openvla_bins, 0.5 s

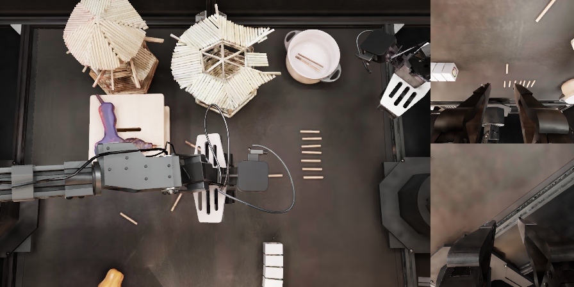R 358 -94 793, 1 18 98, 64 -76 13, 25. L 32 70 749, 49 12 87, -2 -99 15, 32. Camera 871, 1 -16 -99

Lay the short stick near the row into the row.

115 136 124 128 128 127 113 88 129 112 127 120 128 140
